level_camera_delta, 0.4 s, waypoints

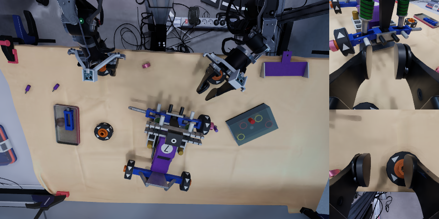R -208 594 -83, -5 73 -69, -100 2 9, 46. L 108 532 -140, -64 7 -77, -77 -13 63, 29. Camera 679, -2 94 -34, 100 2 0

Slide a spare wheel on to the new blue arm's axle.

R472512524510512501501 L518513508486499490501
